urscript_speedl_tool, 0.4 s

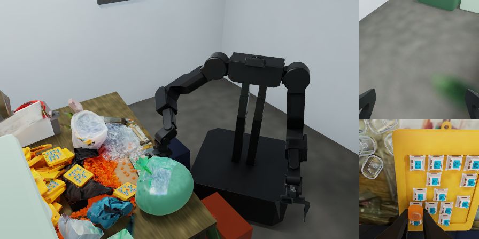R -91 1184 1317, 0 100 1, -56 -1 83, 16. L 493 1144 905, -18 55 -82, -94 15 31, 99. Base. Camera 1222, 0 56 83, 100 0 0

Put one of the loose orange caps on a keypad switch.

speedl(in_tool([-0.002, -0.002, 0.003, 0.00, -0.01, 0.01]), a=5) # right
rq_move(179) # right
speedl(in_tool([0.000, 0.000, 0.000, 0.00, 0.00, 0.00]), a=5) # left
rq_move(2) # left
set_base([0.000, 0.000, 0.000])
